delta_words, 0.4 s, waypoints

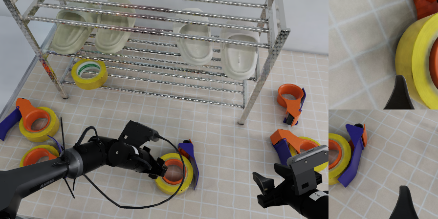R 242 577 198, -27 67 69, 93 0 37, 51. L -26 699 265, 46 87 17, 77 -30 -56, 55. Camera 768, 0 84 55, 100 0 0

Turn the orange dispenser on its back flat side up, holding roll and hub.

R right 0 tipaway 0 close 1 L right 14 up 8 away 12 tipaway 18 cw 5 tipleft 10 close 1
